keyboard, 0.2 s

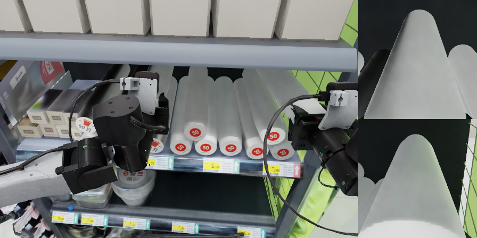R 259 290 418, -6 -3 100, 100 -2 6, 50. L -65 297 471, 8 -3 100, 100 2 -8, 51. Camera 469, 0 61 79, 100 0 0

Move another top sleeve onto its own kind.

R> x19 L> f1 x21
